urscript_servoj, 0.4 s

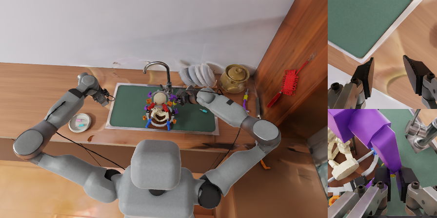R joints -118 -45 83 96 87 -30 -19, 600 -70 179, 44 48 -76, 86 -48 19, 12. L joints -90 -32 114 -96 -6 -22 68, 537 383 242, 42 8 -90, -61 76 -22, 38. Camera -163 -35 1227, 55 3 -84, 6 -100 0
servoj([-2.0663, -0.7862, 1.4415, 1.6736, 1.5150, -0.5161, -0.3281]) # right
rq_move(225) # right
servoj([-1.5631, -0.5600, 1.9872, -1.6765, -0.1096, -0.3762, 1.1890]) # left
rq_move(158) # left

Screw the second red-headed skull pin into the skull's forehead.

servoj([-2.0161, -0.8635, 1.3834, 1.5942, 1.5618, -0.5756, -0.4489]) # right
rq_move(254) # right
rq_move(156) # left
